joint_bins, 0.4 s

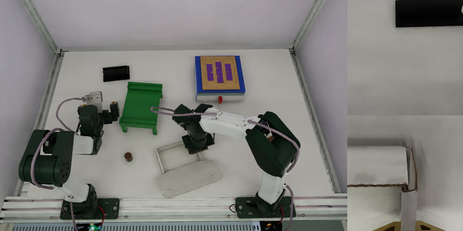R joints 47 105 68 -56 0 29, 208 -78 27, -3 -3 -100, 32 -95 2, 5. L joints -3 91 22 44 -7 -4, 388 303 68, 91 6 -41, 8 -100 2, 93. Camera -168 6 954, 50 0 -87, -1 -100 -1

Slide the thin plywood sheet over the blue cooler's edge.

129 122 120 129 128 171 7 128 128 128 128 128 128 255
